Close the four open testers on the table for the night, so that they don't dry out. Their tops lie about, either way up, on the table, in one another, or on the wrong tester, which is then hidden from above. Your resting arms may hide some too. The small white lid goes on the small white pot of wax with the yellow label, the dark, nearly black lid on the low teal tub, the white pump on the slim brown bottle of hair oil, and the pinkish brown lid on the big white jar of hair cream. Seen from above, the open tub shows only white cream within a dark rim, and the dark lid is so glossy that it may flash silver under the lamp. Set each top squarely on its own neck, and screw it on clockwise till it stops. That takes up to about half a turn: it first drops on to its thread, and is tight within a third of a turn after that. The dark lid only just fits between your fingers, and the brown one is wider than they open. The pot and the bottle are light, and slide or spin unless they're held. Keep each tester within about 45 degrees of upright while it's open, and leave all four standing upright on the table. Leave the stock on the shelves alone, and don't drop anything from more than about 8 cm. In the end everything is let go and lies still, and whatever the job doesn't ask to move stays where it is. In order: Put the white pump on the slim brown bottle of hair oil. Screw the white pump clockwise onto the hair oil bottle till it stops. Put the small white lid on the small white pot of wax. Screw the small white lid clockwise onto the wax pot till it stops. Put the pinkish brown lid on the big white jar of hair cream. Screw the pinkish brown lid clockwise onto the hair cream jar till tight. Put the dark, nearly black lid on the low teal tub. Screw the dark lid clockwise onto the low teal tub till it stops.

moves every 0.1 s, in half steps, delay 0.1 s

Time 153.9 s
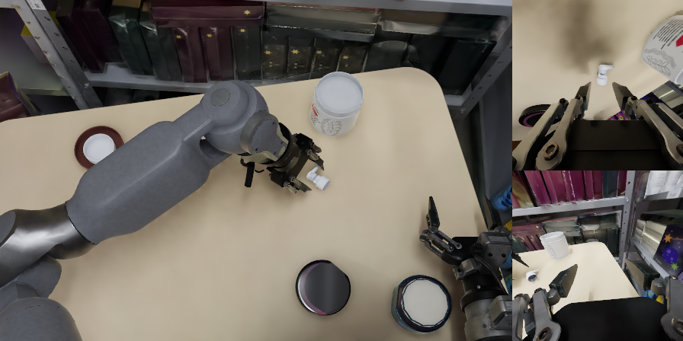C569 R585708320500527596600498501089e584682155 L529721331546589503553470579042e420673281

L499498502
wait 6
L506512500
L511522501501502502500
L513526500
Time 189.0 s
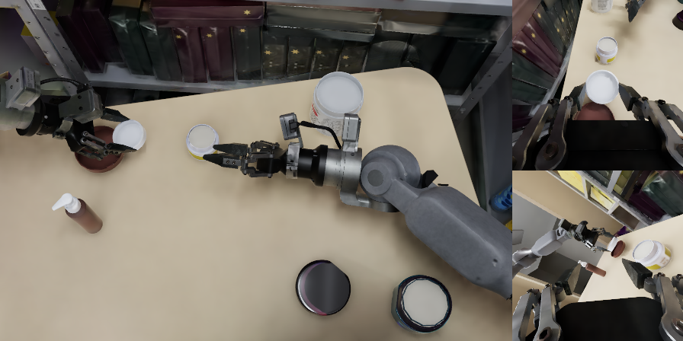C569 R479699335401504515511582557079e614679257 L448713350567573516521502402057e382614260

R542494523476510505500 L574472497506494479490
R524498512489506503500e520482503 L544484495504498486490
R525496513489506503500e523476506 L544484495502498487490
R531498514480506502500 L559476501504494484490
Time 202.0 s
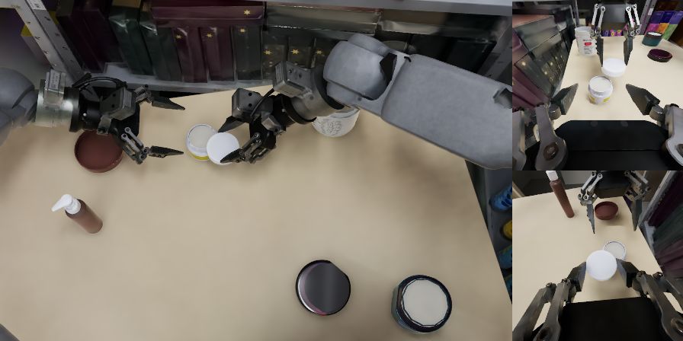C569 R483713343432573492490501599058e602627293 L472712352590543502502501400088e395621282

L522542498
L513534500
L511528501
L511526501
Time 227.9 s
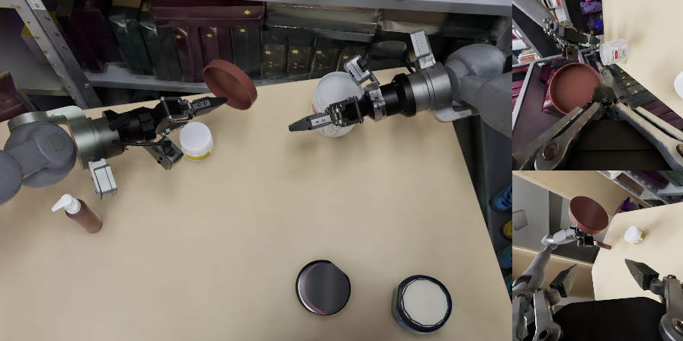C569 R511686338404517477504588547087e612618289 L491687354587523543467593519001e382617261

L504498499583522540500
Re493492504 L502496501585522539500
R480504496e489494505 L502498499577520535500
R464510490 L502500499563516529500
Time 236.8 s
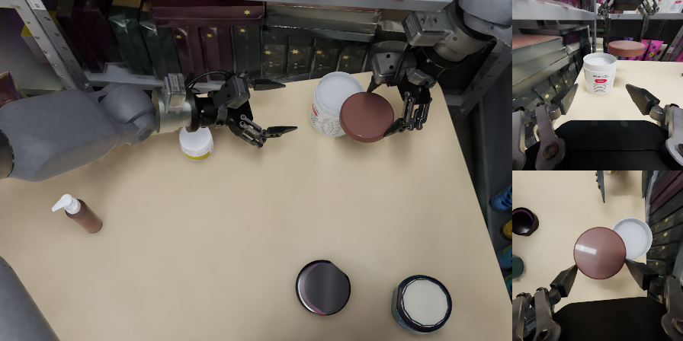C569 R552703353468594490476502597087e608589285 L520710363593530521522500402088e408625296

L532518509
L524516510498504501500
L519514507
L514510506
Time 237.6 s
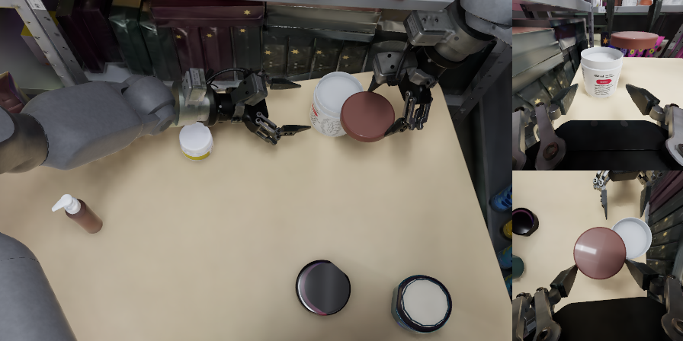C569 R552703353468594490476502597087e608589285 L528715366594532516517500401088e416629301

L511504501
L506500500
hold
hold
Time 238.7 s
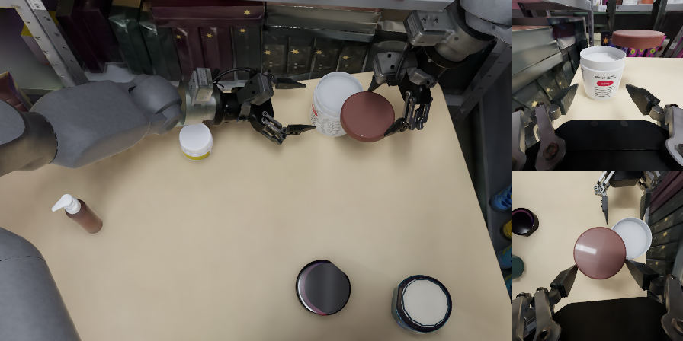C569 R552703353468594490476502597087e608589285 L531716366594531516517500401088e419630303

L522506504
L516504504
L511502503
L509504502
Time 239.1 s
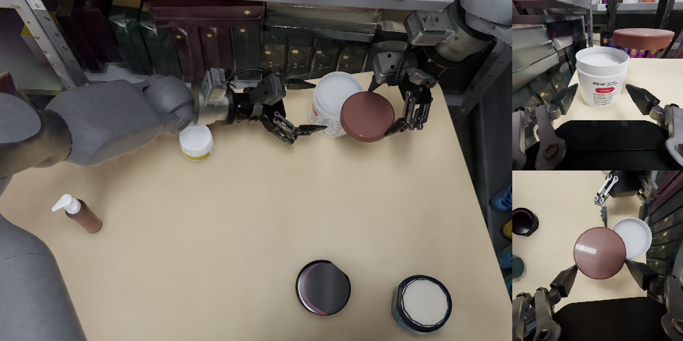C569 R552703353468594490476502597087e608589285 L536717367594531516517500401088e422631304

L511504501e516494510
L513504502e518494511
L513506500
L505504503
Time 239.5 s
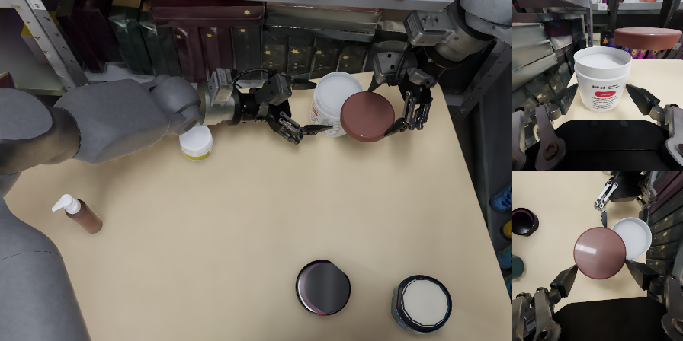C569 R552703353468594490476502597087e608589285 L538718367594531516517500401088e424631306

L500502500501502502493
L498502499501502502492
L498502499501502502493
hold
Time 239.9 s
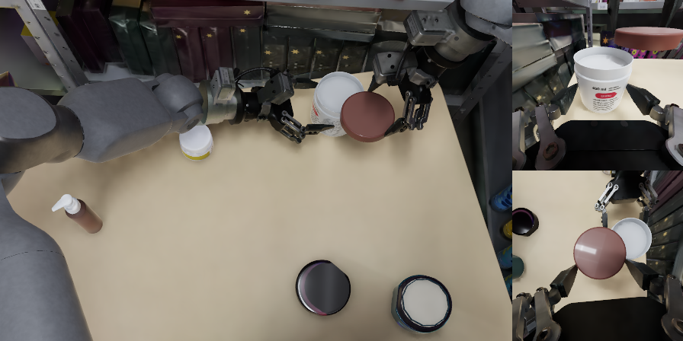C569 R552703353468594490476502597087e608590285 L539718368594531516516500401088e425631306

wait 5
R487502519
R474504537502500499490
R462506547
R461506545
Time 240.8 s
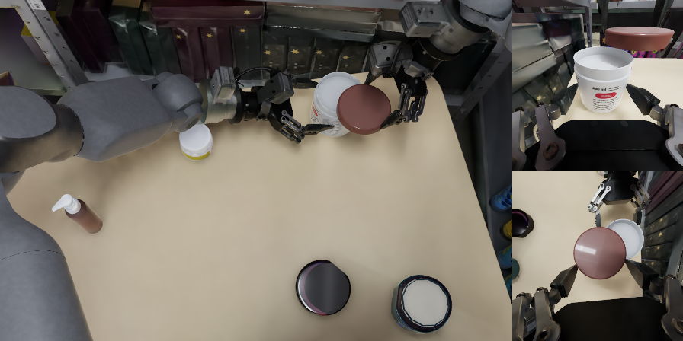C569 R550703358468594491477501597087e605592287 L539718368594532515516500401088e425631306

R464508548502500501490e464540527
R462508549e466544525
R473506527
R479504515
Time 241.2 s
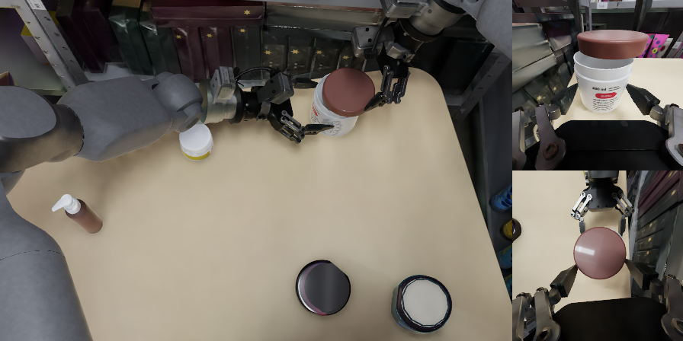C569 R544704367467594492477500597087e599598292 L539718368594532515516500401088e425631306

R489504512
R490512507
R490518501
R491520498
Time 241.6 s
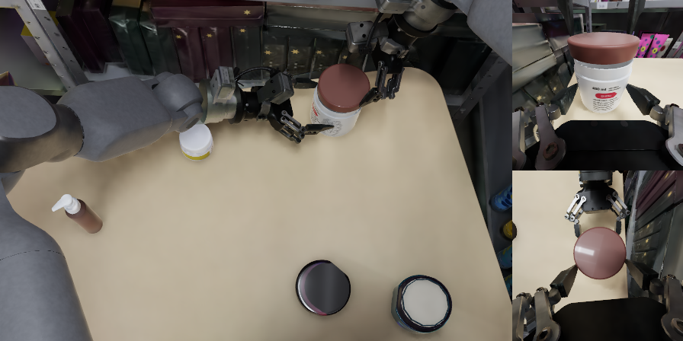C569 R543705369467594492477500597087e597600294 L539718368594532515516500401088e425631306

R494520500e505522503
R498524499e507526502
R496522501
R499514498500516500490
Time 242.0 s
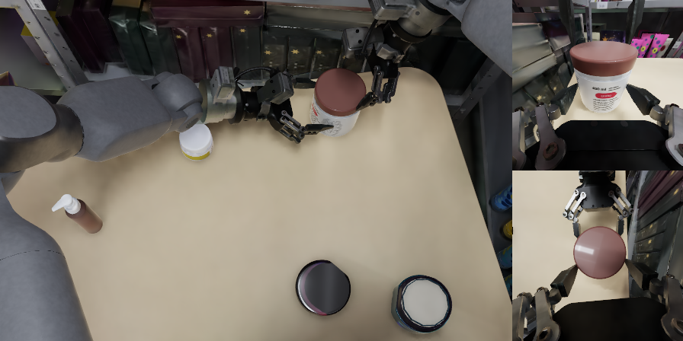C569 R542707368467594492476500597086e598603294 L539718368594532515516500401088e425631306

R501514496500534500490
R499508490500538500487 L503500497
R495504489502538499488 L503500497
R495502489502538499489e546504480 L503500497
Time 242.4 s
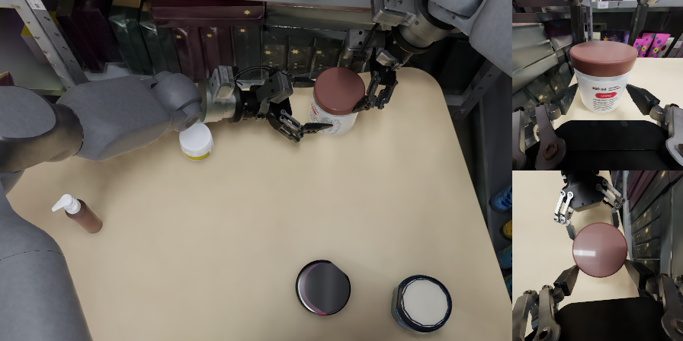C569 R543709368467594501504500600081e604601291 L538718368593532516516501401088e425631306

R493502490500536500489e542508481 L503500497
R491502490501536502490 L503500495499500498504
R493504492501538502490 L503500497
R493502492501538502490 L503500497499500498490e505494503
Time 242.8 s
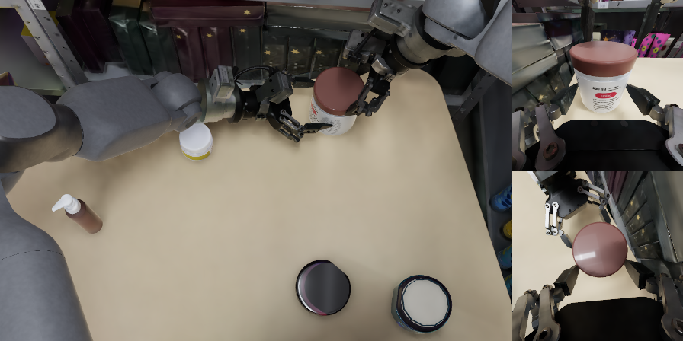C569 R543709366469594509529500596081e611601287 L538718368593532516516501401088e425631306

R493502492502536499490e514492490 L503500497e506494505
R494504493502520499490e501486496 L503500495501502502504
R495502497 L503500497
R496502499 L503500497
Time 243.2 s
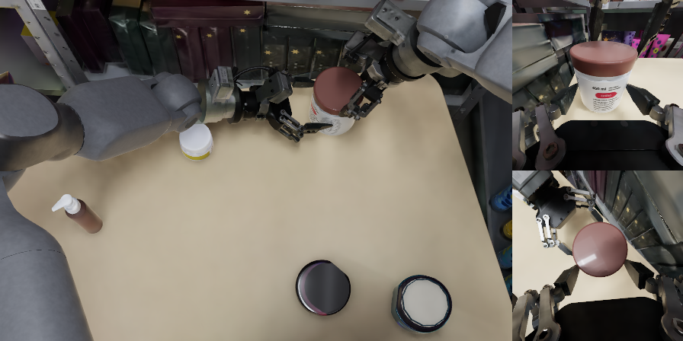C569 R543709365471594516548500588081e614601285 L538718368594532516516501401088e426630307

R496502499 L503500497500500500490
R496504499
R496504499 L503500497500500500504
R496502499
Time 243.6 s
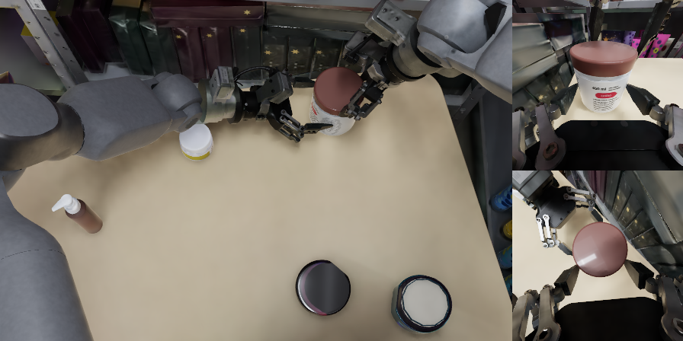C569 R543709365471594516548500588081e614601285 L538718368593532516516501401088e426630307

R496502499
R496502499
R496502499
R496502499
R496502499
R496502499
R496502501500498500514
R498500501500498500508
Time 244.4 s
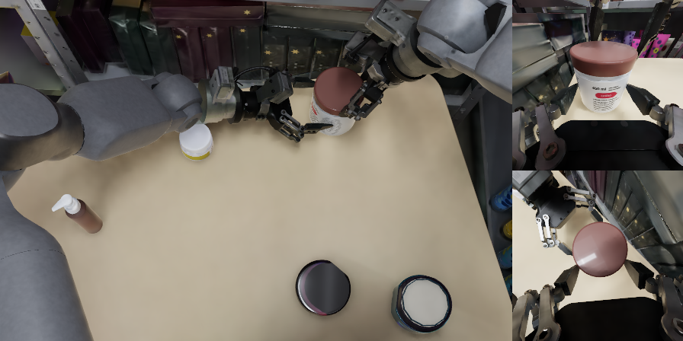C569 R543709365471594516548499588081e614600285 L538718368593532516517501401088e426630307

R505496503500484500506
R516494504498470501500e467460508
R517490509500464500500e458460513
R520490511501464496500 L499500502500500500490
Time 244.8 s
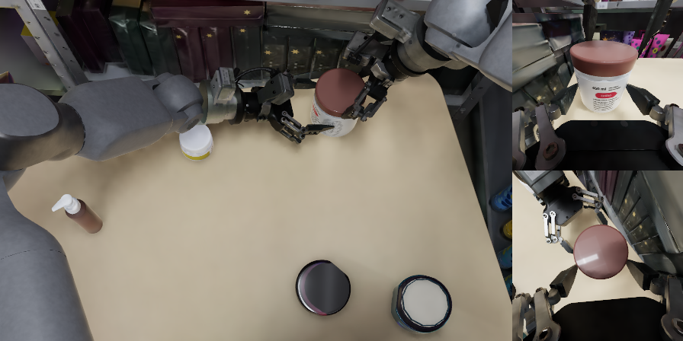C569 R543708365467594510530501595088e610597287 L539718367594532515516501401088e426630307

R515490514499466498500
R509492516499466498500 L497500503500500500504
R507498517499466498500 L497500503
R503502516499464498500 L497500503
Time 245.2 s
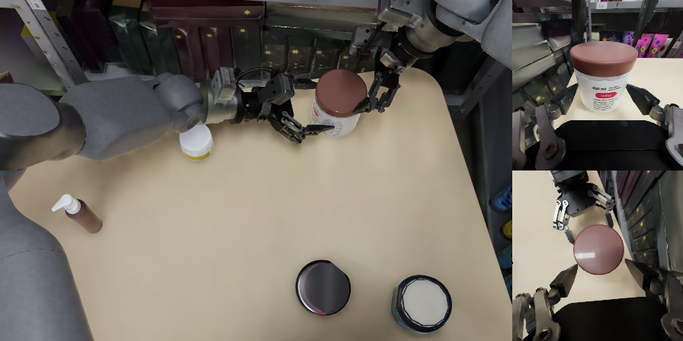C569 R544706367466594500503501600088e603597290 L539718367594532515516500401088e426630307

R498502515499466498500 L497500503
R494502514499466498500e469542522 L497500503
R491502513500464500500e468546520 L497500503
R483500511499466504500
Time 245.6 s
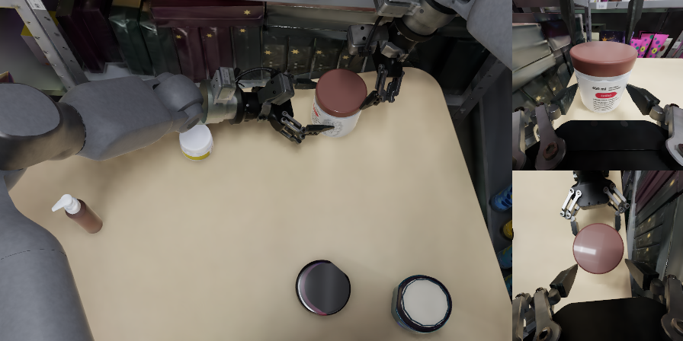C569 R544706369468594490476502597088e596602294 L539718367594532515515500401088e426630307

R490502509500482500500
R495500510
R497498505
R497498505
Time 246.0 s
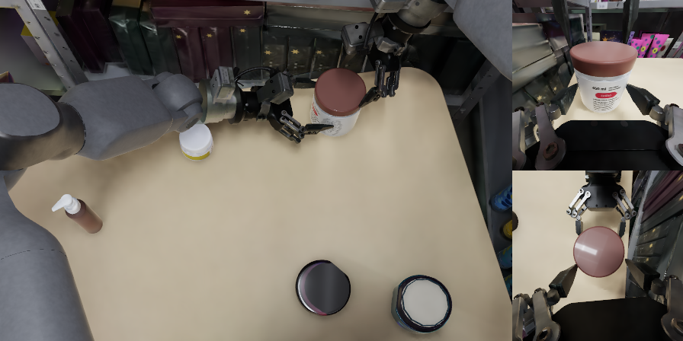C569 R543707369469594487468502595089e592606296 L539718368594532515516501401088e426630307

R497498505
R497498505
R499498502
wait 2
R496500499
R493500496
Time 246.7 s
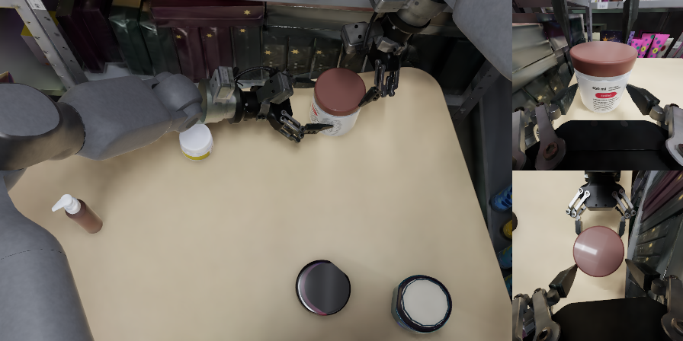C569 R543707370469594488468502595089e592606296 L538718368594532515516501401088e426630307

R494498495501500502481
R497498497501500502481
R500498500501500502484 L503500497
R500500500501500502485 L503500497
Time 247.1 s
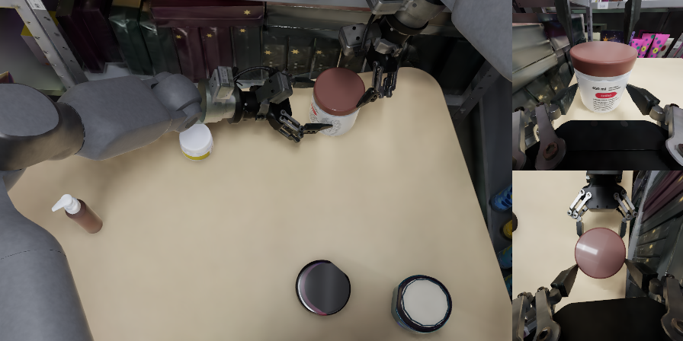C569 R542707369469594488468502595086e593605296 L538718368594532515516501401088e426630307

R500500500501500502485 L503500497
R498502499501518502490 L503500497500500500490
R497506497500534500490 L503500497
R496506493500538500490 L505500494
R495506491501536502490e549496481 L506500492
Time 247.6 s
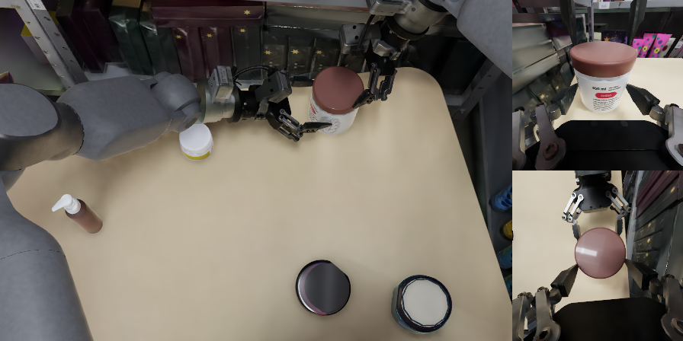C569 R541707369468594493484501599086e597603294 L538718369593532517517501401088e426630307

R497502489501536502490e553502480 L508500491
R495498489499536504490 L508500491
R495498491499536502490 L508500491
R495498491501536502490 L508500491
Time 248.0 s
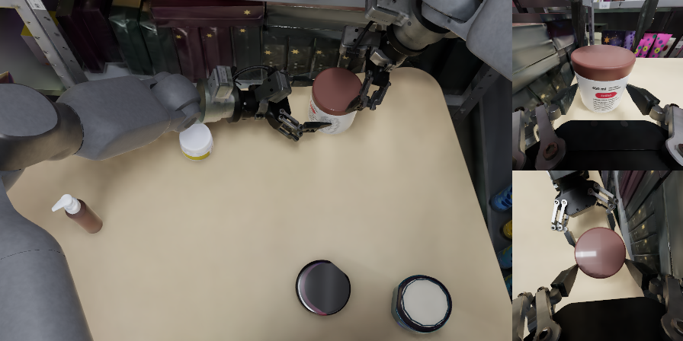C569 R541708368467595503512501599086e605602290 L538718369593532517517501402088e426630307

R495498491501536502490 L508500491
R495498491501536502490 L508500491
R494498493501536502490 L508500491
R494498493501536502490e509478489 L508500491
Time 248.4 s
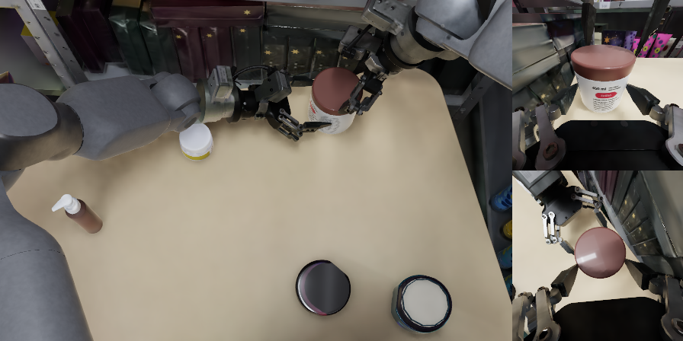C569 R541708367470595513543501590086e611601287 L538718369593532517517501402088e426630307

R494498495501536504490e486446494 L507500489
R498500492502534499490 L509500489
R498500494501534498490 L509500489
R496500495499534498490e479464500 L509500489
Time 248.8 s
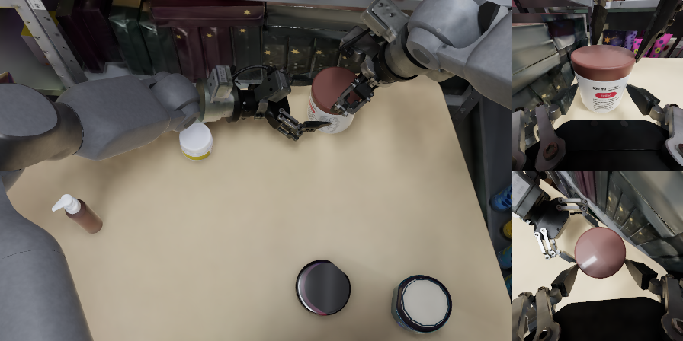C569 R540708366474594521567502574086e610595286 L537718369593532517518501402088e426630307

R496500495501534498490e479470500 L509500489
R497500497501534498490 L509500489
R497500497502536499490 L509500489
R496500499502536499490 L509500489
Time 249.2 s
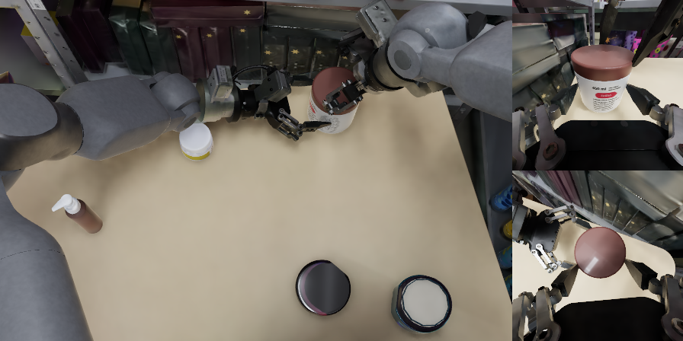C569 R540708365480594527583501556085e607591286 L538718369593532517518501402088e426630307

R496500499502536499490e466472506 L507500489
R496500501502536499490e464472506 L507500489
R499500502501536498490 L507500489
R497500503502536499490 L508500491
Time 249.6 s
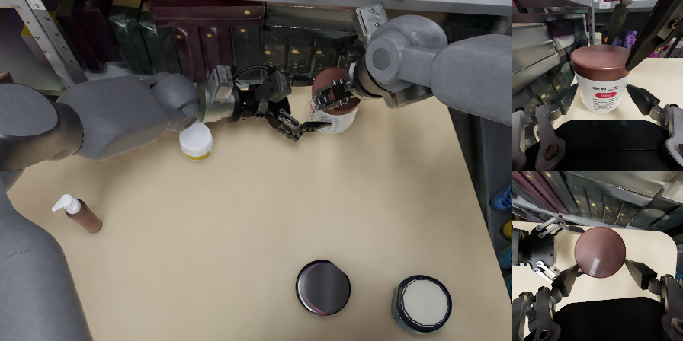C569 R539708364489594531595501531085e603588288 L538718369593532517517501402088e426630307

R497500503502536499490 L508500491
R497500505502538499490e510544512 L508500491
R498500507502538499490e517560514 L506500492
R496502507502540506490 L504500493
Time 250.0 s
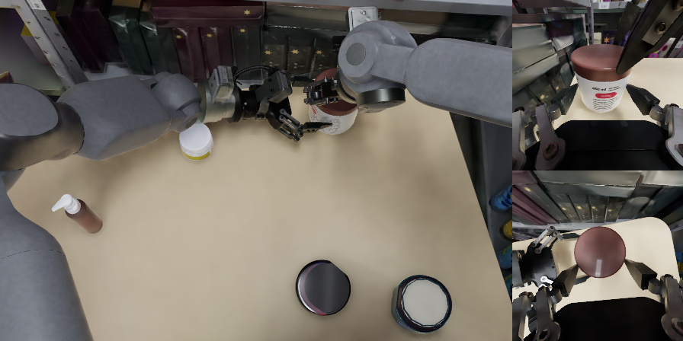C569 R537708364500594533600499501085e600592290 L538718369593532516517501401088e426630307

R500502506501524504490 L504500493
R500500508502506501490e505516503 L505500494
R500500508e506512500 L505500494
R502500508 L505500494
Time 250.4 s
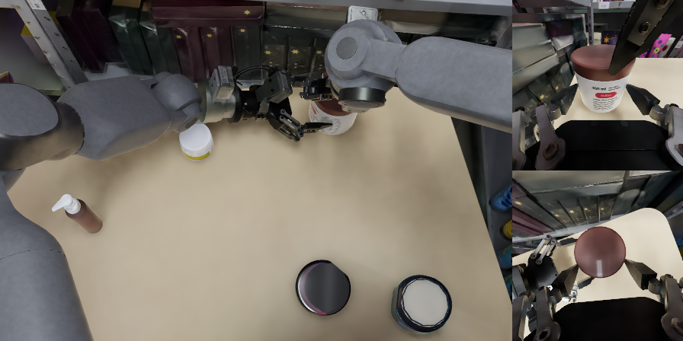C569 R537708364503594533600500491085e601597291 L538718369593532516517501401088e426630307

R502500508 L504500493
R502500508 L504500493
R502500508 L505500494
R502500508 L505500494
R502500508 L505500494
R502500508 L505500494
R502500508 L505500494
R502500508 L505500494
R502500508 L505500494
R502500506 L505500494498502499504
R499500502 L505500494
R501500502502502501514e516524499 L505500494
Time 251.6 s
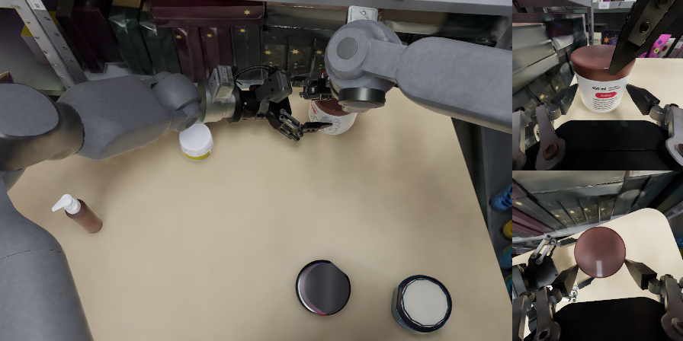C569 R537708364503594533600500491085e601598291 L538718369593532516517500401088e426630307

Re516524499 L505500494
L505500494
R499500504 L503500497
R501498504
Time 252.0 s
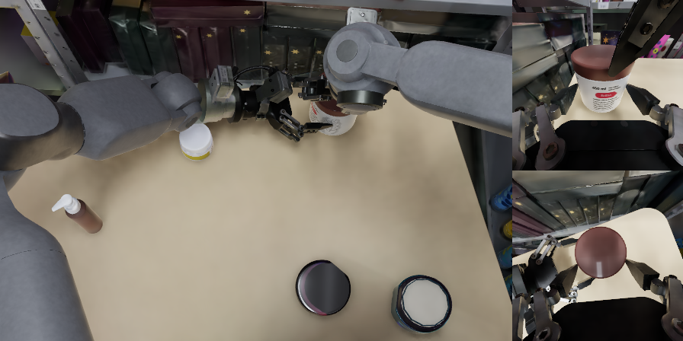C569 R537709364503594533600500491088e602600291 L538718368594532516516500401088e426630307

R501498504
hold
R503500491500482500500
R508500477500466500500
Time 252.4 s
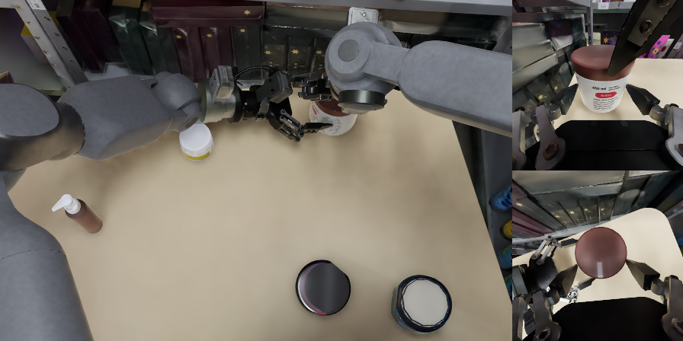C569 R537709364502594534600501493089e604601291 L538718368594532516516500401088e426630307

R513500480500462500500e556520477
R515500487498462501500e550524479
R510504491497462503500
R511506495498462501500 L497500505
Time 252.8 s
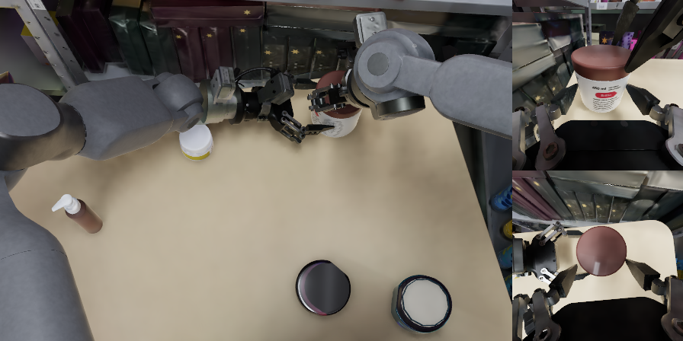C569 R539708362490594533597501525089e613602286 L539718367594531515515500401088e426630307

R513506496498462499500 L497500503
R515504500498462499500e500464492 L497500503
R513504502498464501500e480436496 L497500503
R516502504501462496500 L497500503
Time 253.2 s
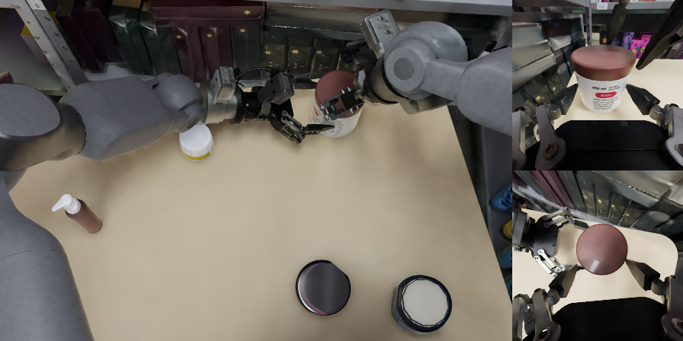C569 R541708362480594528586503552089e615598284 L539718367594531515516500401088e426630307

R515502508501462496500 L497500503
R512504507499462498500e476472505 L497500503
R510506512499462496500
R508506514499462496500
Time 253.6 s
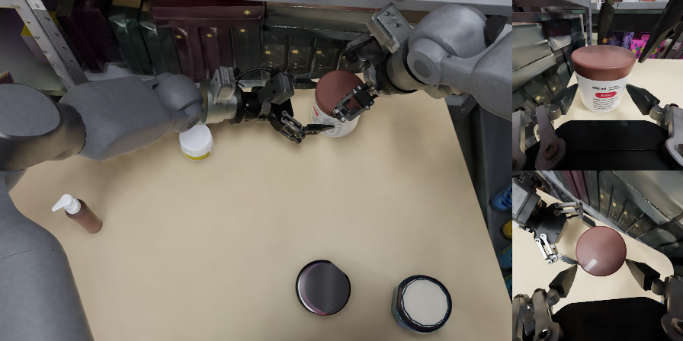C569 R542708363474594523569502572089e612592284 L539718367594531515516500401088e426630307

R503506516499464498500
R502506514499464498500e451480519
R497508509499480498500e453478516
R500506508500496494500
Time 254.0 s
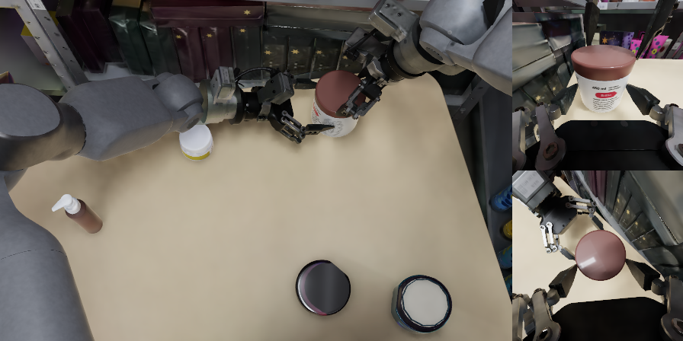C569 R541708366468594515549502587089e606589287 L539718367594531515516500401088e426630307

R500504506501500496481
R501504504501500498481
R501504504502500499482
R503504503501500498482
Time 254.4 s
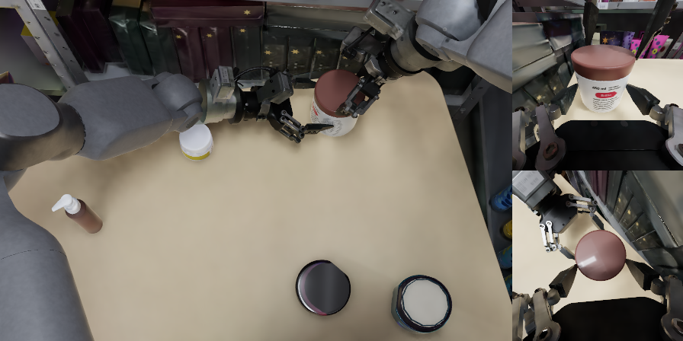C569 R541708366469594514548502588088e603588287 L539718368594532515516500401088e426630307

R503504503501500498482
R499506502501516498490 L500500500500500500490
R496504501501534498490
R496504499502538499490 L503500495
R496504499500538500490e487482498 L505500494
R496504499500538500490e475476501 L505500494
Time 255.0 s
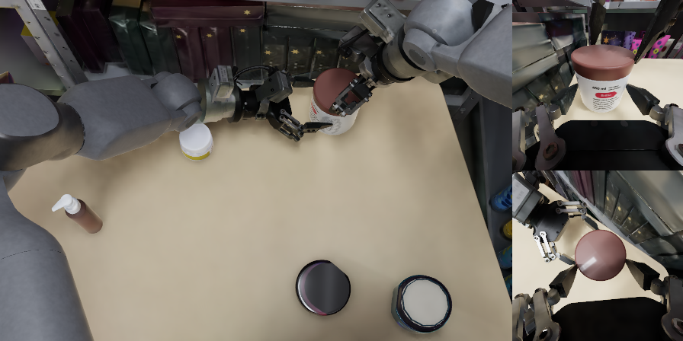C569 R540708366474594521567502574088e604587287 L538718369594532516517500401087e426630307

R498504499501536498490 L505500494
R498502499501538498490 L504500493
R496502499501538498490 L504500493
R496502499501536498490e476490505 L505500494
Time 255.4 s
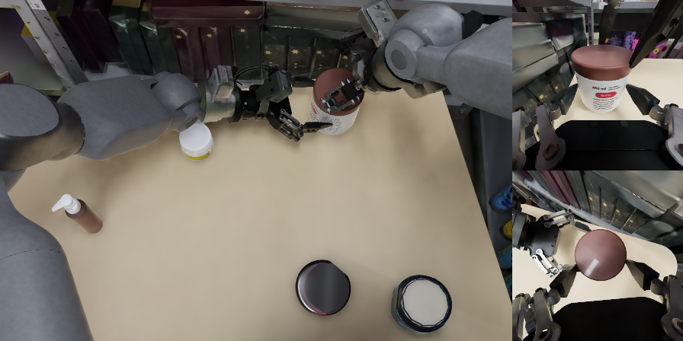C569 R539709365482594528587502548088e601585287 L538718369594532516517500401087e426630307

R496502501501538498490e479496506 L505500494
R499502502501522498490 L505500494
R498502507 L505500494
R498502507 L505500494
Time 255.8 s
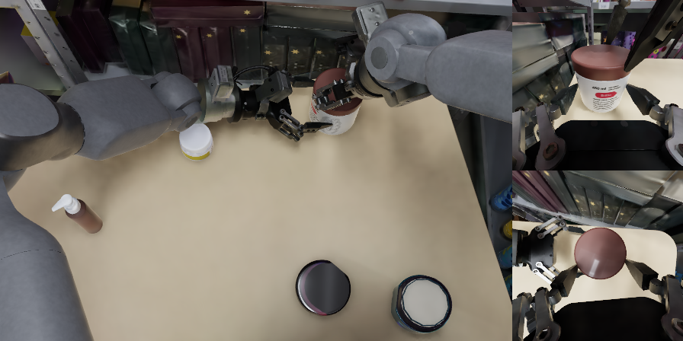C569 R539709364488595530594501534087e598584288 L538718369594532516517500401087e426630307

R498502507 L505500494
R498502507 L505500494
R498502507 L505500494
R498502507 L505500494
R498502507 L505500494
R498502507 L505500494
R498502507 L505500494
R498502507 L505500494
R498502507 L505500494
R498502507 L505500494
R498502507504518501490 L505500494500502500506
R495502506504534501490 L505500494
R495500506502538499490e508536512 L504500493
R496500507501540498490e515552514 L506498492
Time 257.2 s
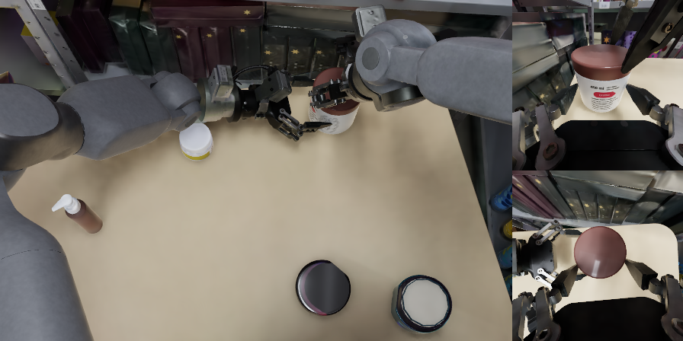C569 R538709364495594532599500516086e598586289 L538718369593532516517500401088e426630307

R496500507502542501490 L506498492
R498502509502540501490 L508498491
R500502508502524499490e520560511 L508496491
R500502508501510504490e518536503 L507498494
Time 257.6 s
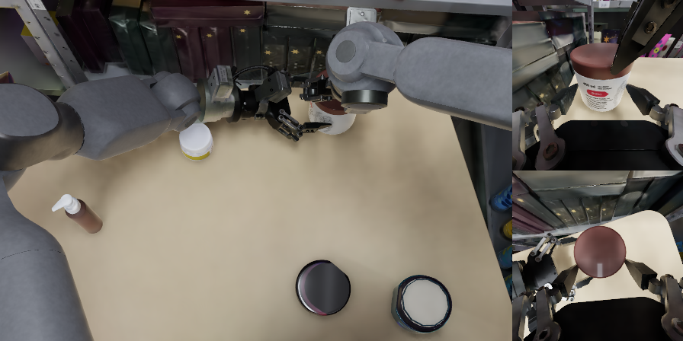C569 R537709364503594533600500492085e599594291 L538718369593532516517500401088e426630307

R505502509 L507496494
R505502509 L508496493
R505502509 L508496493
R505502509 L508496493
R505502509 L508496493
R505502509 L508496493
R504502507 L508496493
R505502509 L508496493
R505502509 L508496493
R505502509 L508496493
R505502509 L508496493
R502500506 L505498494
R501500504 L501500498
R501500504500502500514e513526500 L503500497500502500514
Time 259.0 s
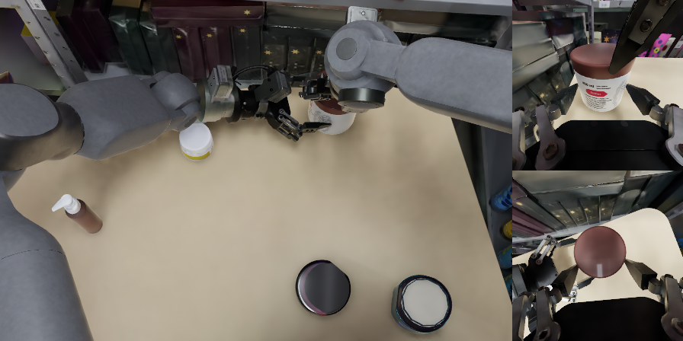C569 R537709364502594533600501491085e601598291 L537718369593532516517500401088e426630307

R501500504e513526500 L503500497
L503500497
hold
hold
